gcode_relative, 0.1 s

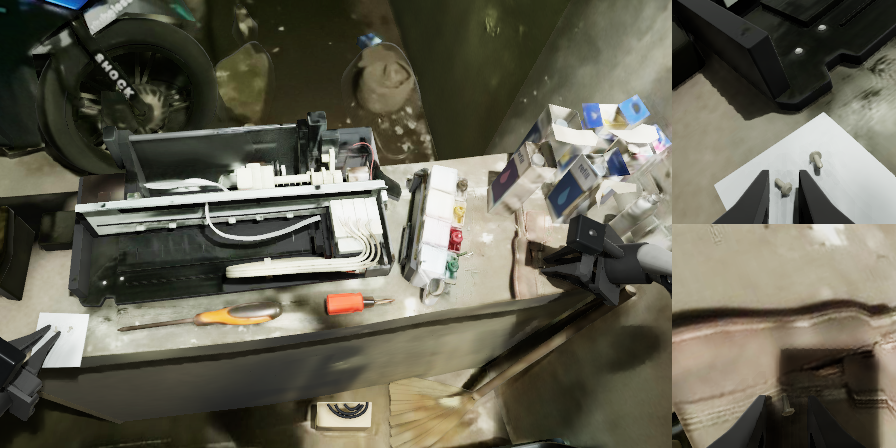R 487 -367 16, 30 57 -76, 92 -38 8, 18. L 414 362 17, 83 -41 -39, -53 -79 -31, 12. Camera 212 35 713, 46 -9 -88, -7 -100 7

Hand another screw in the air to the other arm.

T1 G91 G1 X0.1 Y-0.1 Z-0.3 A0.0 B0.0 C0.0 S18.3
T2 G91 G1 X0.0 Y0.0 Z0.0 A0.0 B0.0 C0.0 S19.4
